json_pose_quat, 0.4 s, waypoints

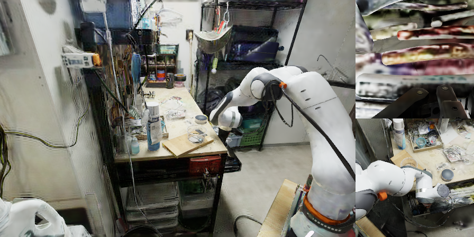R 560 -264 -159, 6 13 -99, -80 59 3, 13. Camera 87 641 560, 62 -65 -44, -72 -70 1
{"arm": {"position": [0.560, -0.264, -0.159], "rotation": [0.056, -0.449, 0.891, 0.043], "gripper": 0.013}}

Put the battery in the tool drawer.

{"arm": {"position": [0.570, -0.268, -0.171], "rotation": [0.073, -0.442, 0.893, 0.039], "gripper": 0.003}}
